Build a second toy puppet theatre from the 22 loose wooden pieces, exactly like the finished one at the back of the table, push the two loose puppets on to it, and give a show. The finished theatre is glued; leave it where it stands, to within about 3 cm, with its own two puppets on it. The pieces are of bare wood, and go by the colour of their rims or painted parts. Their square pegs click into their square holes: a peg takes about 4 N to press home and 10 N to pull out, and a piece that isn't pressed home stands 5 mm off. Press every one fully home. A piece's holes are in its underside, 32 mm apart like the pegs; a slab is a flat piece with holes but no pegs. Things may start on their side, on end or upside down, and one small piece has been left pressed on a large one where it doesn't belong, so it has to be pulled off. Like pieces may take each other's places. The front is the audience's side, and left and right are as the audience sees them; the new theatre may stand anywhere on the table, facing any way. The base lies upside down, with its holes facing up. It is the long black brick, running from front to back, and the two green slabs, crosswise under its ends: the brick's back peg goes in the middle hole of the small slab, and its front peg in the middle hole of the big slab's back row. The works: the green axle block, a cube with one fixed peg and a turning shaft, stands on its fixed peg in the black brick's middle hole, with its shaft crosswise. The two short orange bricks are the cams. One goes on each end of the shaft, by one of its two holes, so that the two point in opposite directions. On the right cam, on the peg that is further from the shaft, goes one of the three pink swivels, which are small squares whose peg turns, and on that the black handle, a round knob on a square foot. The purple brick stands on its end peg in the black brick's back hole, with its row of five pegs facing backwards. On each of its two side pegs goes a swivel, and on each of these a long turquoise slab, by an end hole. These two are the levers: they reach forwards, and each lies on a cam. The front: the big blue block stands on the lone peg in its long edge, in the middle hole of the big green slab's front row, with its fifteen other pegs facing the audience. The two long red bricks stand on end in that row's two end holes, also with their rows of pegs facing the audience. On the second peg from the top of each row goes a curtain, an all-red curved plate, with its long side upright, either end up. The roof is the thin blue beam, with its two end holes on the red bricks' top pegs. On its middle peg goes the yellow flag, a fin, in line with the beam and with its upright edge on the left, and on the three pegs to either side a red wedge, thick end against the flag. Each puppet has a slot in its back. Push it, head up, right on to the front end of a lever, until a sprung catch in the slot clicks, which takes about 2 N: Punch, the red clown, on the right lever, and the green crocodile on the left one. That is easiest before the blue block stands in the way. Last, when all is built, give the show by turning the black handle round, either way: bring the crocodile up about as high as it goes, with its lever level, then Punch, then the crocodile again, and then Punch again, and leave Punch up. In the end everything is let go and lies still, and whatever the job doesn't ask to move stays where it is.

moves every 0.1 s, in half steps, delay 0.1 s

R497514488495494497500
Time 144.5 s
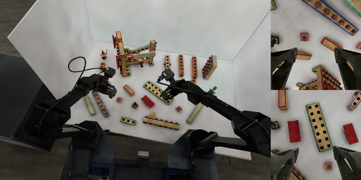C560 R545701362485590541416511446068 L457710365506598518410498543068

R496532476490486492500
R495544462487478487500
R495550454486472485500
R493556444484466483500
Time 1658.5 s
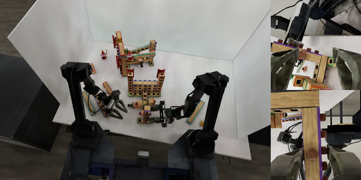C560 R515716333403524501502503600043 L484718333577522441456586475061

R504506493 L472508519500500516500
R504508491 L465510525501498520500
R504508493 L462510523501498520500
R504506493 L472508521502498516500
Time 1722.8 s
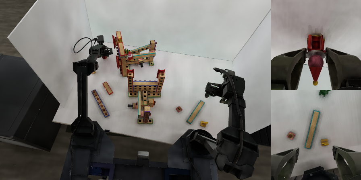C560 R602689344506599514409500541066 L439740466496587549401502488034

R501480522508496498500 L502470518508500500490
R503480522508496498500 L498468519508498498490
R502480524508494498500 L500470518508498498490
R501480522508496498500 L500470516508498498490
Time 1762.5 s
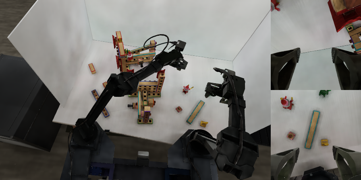C560 R601689344506599514409500541066 L557696408519589541410498544057

R503482522508496498500 L477436518506496492500
R503482522507496496500 L477432518506496490500
R503480522507494496500 L474436520506496492500
R503482522507496496500 L472434521506494492500
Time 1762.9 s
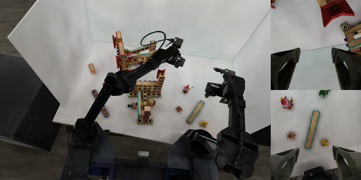C560 R602689344506599514409500541066 L552693410518589541409499542057

R502482524508494498500 L472438521506494492500
R501482522508494498500 L474436519506494492500
R501480522508494498500 L477440518506496492500
R503482520508496498500 L477440516507496494500
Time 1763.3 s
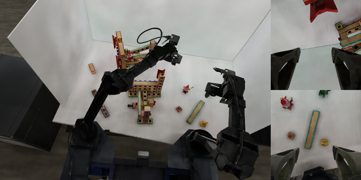C560 R602689344506599514409500541066 L548691412516590541408498540057

R503482522508496498500 L475442514505496495500
R501482522508496498500 L474438512504496493500
R503480522507496496500 L471440515504494493500
R501480522508494498500 L471440517506494492500
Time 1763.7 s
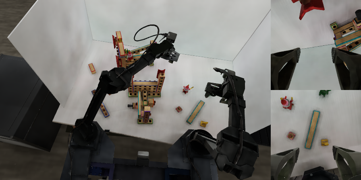C560 R601689344506599514409500541066 L543688414515590541408498538057

R503480522508496498500 L471440515507496494500
R502480524508496498500 L471440515507496494500
R503480522507496496500 L475444514507496494500
R503482522507494496500 L476444512507496494500
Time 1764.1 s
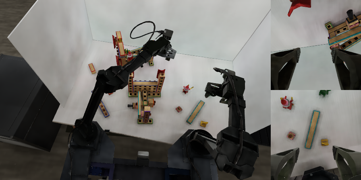C560 R601689344506599514409500541066 L538686416513591540407498536057

R503482522508496498500 L474440512506496492500
R502480524508494498500 L474440510506496492500
R503482522508494498500 L470442511506494492500
R501480522508494498500 L468444512507494494500
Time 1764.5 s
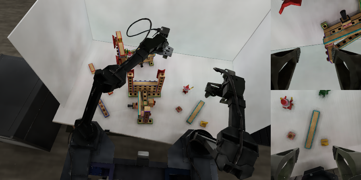C560 R601689344506599514409500541066 L533683417512591540406498534057

R504480524508496498500 L469446509505494495500
R503482522507496496500 L466446512505494495500
R503480522508496498500 L474446510507496494500
R503480522508496498500 L474446510507496494500
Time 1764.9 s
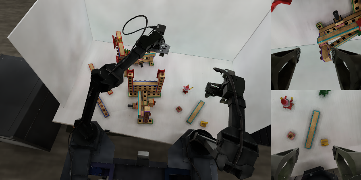C560 R601689344506599514409500540066 L528681419511591539405498531057

R503480522509496496500 L471446507507496494500
R504482524509496496500 L469448507507494494500
R503480522508496498500 L465448510507494494500
R501482522508496498500 L467446510507496494500
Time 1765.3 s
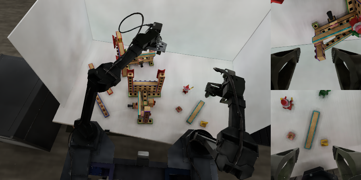C560 R602689344507599514409500541066 L523678419510592539404497529057

R501482522508496498500 L469448507505496495500
R503480522508496498500 L468446505505494495500
R501480522508496498500 L471450507507494494500
R501480522508496498500 L471450507507496494500
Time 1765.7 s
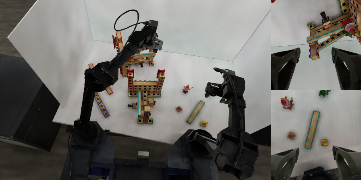C560 R601689344506599514409500541066 L517676420508592538404497527057

R503482522508496498500 L470450505507496494500
R503482522508496498500 L468452503505496497500
R503482522507496496500 L466450504505494497500
R503480522507496496500 L468450503507494494500
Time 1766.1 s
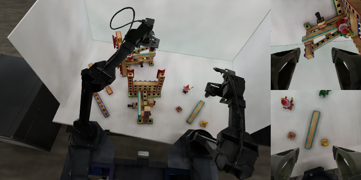C560 R601689344506599514409500541066 L512674421507592538403497525057

R503482522508496498500 L466450504507494494500
R501482522508494498500 L466452504507496494500
R501482522508494498500 L470456503507496496500
R503480522508494498500 L470454503505496497500
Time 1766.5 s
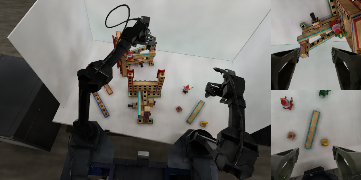C560 R602689344506599514409500541066 L507671421506593537403497523057

R503482522508496498500 L467454501505496497500
R503482522508496498500 L466452502507494494500
R503482522507496496500 L467452499507494494500
R503482522507496496500 L467452499507494494500
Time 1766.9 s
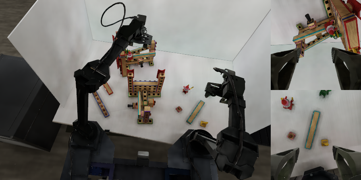C560 R601689344506599514409500540066 L502669421505593536402497521057

R501480522508496498500 L465454500505494497500
R501482520508494498500 L465458500505494497500
R503482520508494498500 L471460499505496497500
R503482522508496498500 L471460499505496497500
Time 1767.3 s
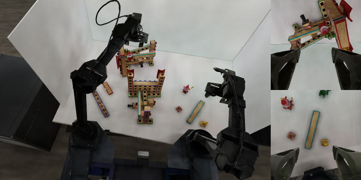C560 R601689344506599514409500541066 L496667421504593535402497518057

R501482522508496498500 L470460497505496497500
R503482522507496496500 L468458495505494497500
R503482522507496496500 L464458496507494496500
R503480522508496498500 L464460496505494497500
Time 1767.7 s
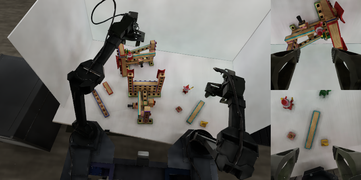C560 R601689344506599514409500540066 L491665420503594534401497517057

R503482522508496498500 L466462496505494497500
R501482522508494498500 L466460496507496496500
R501482522508496498500 L470462495505496497500
R503480522507496496500 L470462495505496497500
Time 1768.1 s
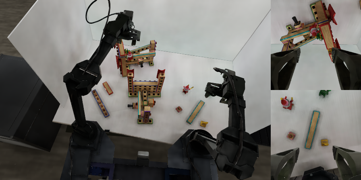C560 R601689344506599514409500541066 L486663419502594534401497514057

R503482522507496496500 L468462495505494497500
R503482522508496498500 L468462493505494497500
R501482522508494498500 L465464492505494497500
R501482522508494498500 L467464491505496497500
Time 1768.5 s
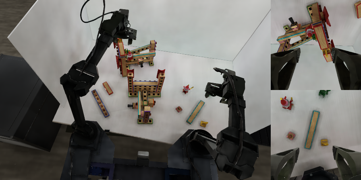C560 R602689344506599514409500541066 L481661418502594533401498512057

R501484522508494498500 L466464494505496497500
R501482522508494498500 L468466493506494499500
R503482522508496498500 L471466492506494499500
R503482522507496496500 L473468492505494497500
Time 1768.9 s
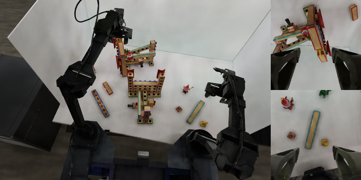C560 R601689344506599514409500541066 L476659416501595532401498510057

R503482522507496496500 L473468492505496497500
R503482522508494498500 L475470491505496497500
R501482522508494498500 L478472493506496499500
R501482522508496498500 L482472492506496499500
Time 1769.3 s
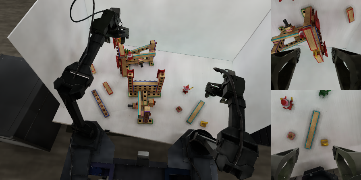C560 R601689344506599514409500541066 L472657415501595531400498508057

R501482522508496498500 L483474496508496498500
R503482520508496498500 L483474496506498499500
R503482522508496498500 L483474496506498499500
R503482522507496496500 L486476495506498499500
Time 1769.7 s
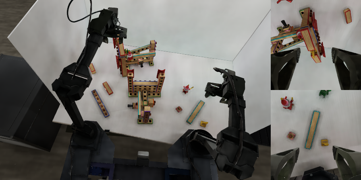C560 R601689344506599514409500540066 L469656413500595531400498507057

R503480522508496498500 L487474497507496496500
R503482522508496498500 L491474496507498496500
R503482522508496498500 L487476497506498499500
R503482520508496498500 L487476497506498499500
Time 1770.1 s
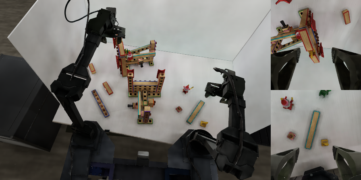C560 R601689344506599514409500541066 L467655413500595531400498506057

R503482522507494496500 L487476497506496499500
R503482522507494496500 L485476495506496499500
R503482522507494496500 L487474497507496496500
R503480522508496498500 L485476497506496499500
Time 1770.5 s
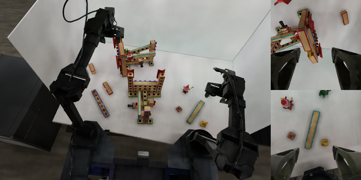C560 R602689344506599514409500541066 L466655412500595530400498506057

R503482522508496498500 L487478497506496499500
R503484522508496498500 L491480498506498499500
R503482522507496496500 L494478499506498499500
R501484520508494498500 L494480499506498499500
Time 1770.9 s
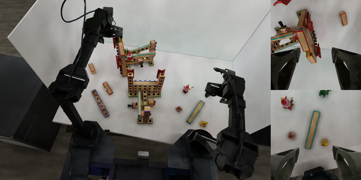C560 R601689344506599514409500541066 L464654411500595530400498505057

R503482522508494498500 L494480501506498499500
R503482522508496498500 L499480502508498498500
R503482522507496496500 L499480502508498498500
R503482522507496496500 L500482502507498496500
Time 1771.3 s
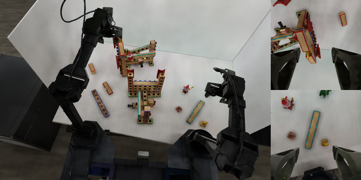C560 R601689344506599514409500540066 L464654411499596530400498505057

R503482522508496498500 L499480502508498498500
R501482522508494498500 L499478502508500498500
R501482522508496498500 L497480503508498498500
R503482520508496498500 L497480503508498498500
R503482522508496498500 L499480502508498498500
R503482522507496496500 L497482503506498499500
R503482520507496496500 L496480501506498499500
R503482522508496498500 L496480501506498499500
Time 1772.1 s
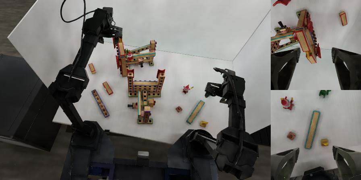C560 R602689344506599514409500541066 L464654411500595530400498505057

R503482522508494498500 L497480503506498499500
R503480522508496498500 L497478503508498498500
R503482522508496498500 L499480504508498498500
R503480522507496496500 L499476502508498498500
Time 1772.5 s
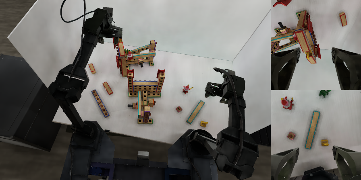C560 R601689344506599514409500541066 L464655411500596529400498505057

R503482522507496496500 L499480504508498498500
R503482522507496496500 L499478504508498498500
R501482522508496498500 L499478504508498498500
R501482522508494498500 L499476504508498498500
R501482522508494498500 L501478504508498498500
R501482522508496498500 L499478504508498498500
R503482522508496498500 L499478504508498498500
R501482522508494498500 L489476498508498498500
R503482522508496498500 L480472492507496496500
R503482522508496498500 L470470486505494497500
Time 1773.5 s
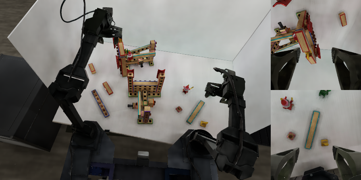C560 R601689344506599514409500541066 L463654410500596529400498505057

R503482520508494498500 L466472485504494499500
R503484520508494498500 L470472484504494499500
R503484520507496496500 L470474484504494499500
R503482522507496496500 L470472484505494497500
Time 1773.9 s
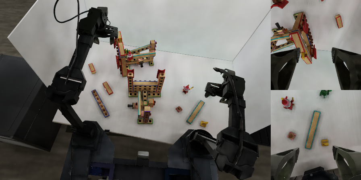C560 R601689344506599514408500540066 L458652408499596529400498502057

R503482522507496496500 L474474487505496497500
R503482522508496498500 L476476485503496497500
R501484520508496498500 L476478483504494499500
R503482520508496498500 L473476480504494499500
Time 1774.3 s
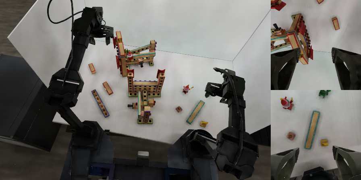C560 R602689344507599514409500541066 L454651405499596528400499500057

R501482522508496498500 L473476480504494499500
R503484520506496499500 L471476480504494499500
R503482522507496496500 L473478480504494499500
R503484520506496499500 L473480480503496497500
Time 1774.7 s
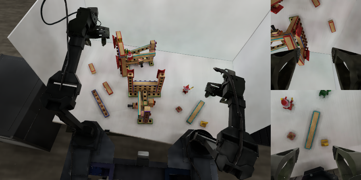C560 R602689344506599514409500541066 L449649401498596527400499497057

R501482520508494498500 L477480483
R501482522508494498500 L477482483504496499500
R503482520508496498500 L477482481504494499500
R503482522508496498500 L477482479504494499500
